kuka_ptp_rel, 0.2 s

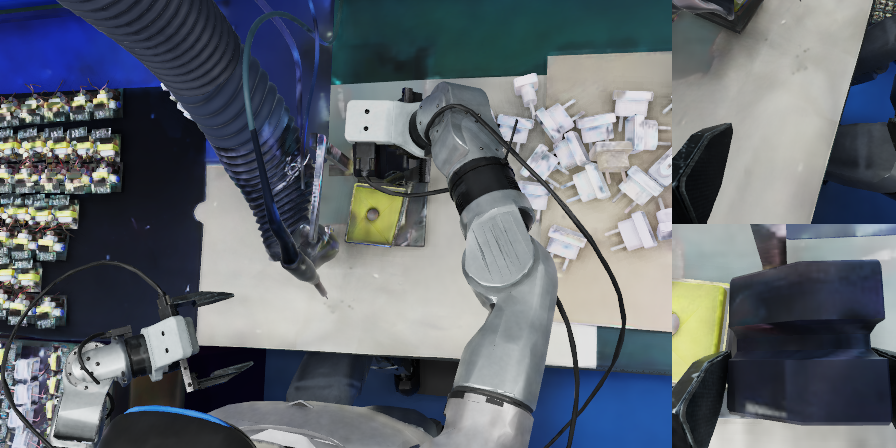R joints -76 -22 81 58 43 5 58, 351 -14 45, 0 58 -81, 100 -3 -3, 75. L joints 46 53 25 -31 -21 -1 -66, 114 171 85, 26 -74 -62, -94 -34 0, 82. Camera 153 -200 860, 12 30 -95, 4 -95 -29

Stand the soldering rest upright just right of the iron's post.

R: PTP_REL {A1 0.19, A2 -1.85, A3 0.05, A4 -3.76, A5 -0.12, A6 0.81, A7 -3.40}
R: GRIP(82.2)
L: GRIP(82.2)
